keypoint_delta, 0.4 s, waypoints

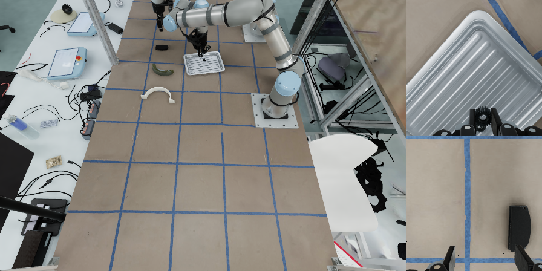R -250 893 1336, 1 100 0, 0 0 -100, 70. L 18 921 1111, 0 100 0, -82 0 58, 21. Camera 1007, 3 87 48, 100 -4 0

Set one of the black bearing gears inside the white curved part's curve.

R500500500 L499494499517500488483500512
